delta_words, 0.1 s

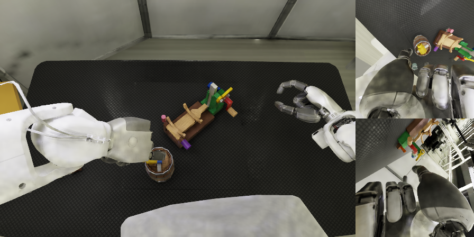R 303 640 367, -82 49 29, -32 2 -95, 30, tips -41 -78 199, -37 -113 198, -18 -77 99, 1 -78 93, 19 -85 82. L -89 568 174, -5 97 26, 96 -2 27, 60, tips -55 64 200, -54 135 201, -21 74 101, -1 77 95, 18 83 84. Camera 786, 0 91 42, 100 0 0

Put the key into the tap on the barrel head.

R right 0 tipaway 0 open 2t500500500i500500500 L up 9 away 1 tipaway 0 open 3i500500500l500500500
